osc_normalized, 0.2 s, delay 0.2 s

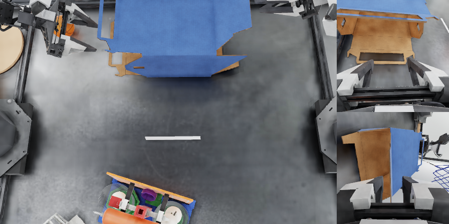R 269 -209 192, 1 85 -53, 2 53 85, 29. L 267 212 72, -4 -88 -47, -100 0 8, 70. Camera -173 -7 781, 30 2 -95, 0 -100 -2

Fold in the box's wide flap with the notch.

[0.000, 0.000, -0.001, 0.000, -0.001, 0.000, 0.25, -0.006, -0.007, 0.029, -0.034, 0.215, 0.064, -0.52]
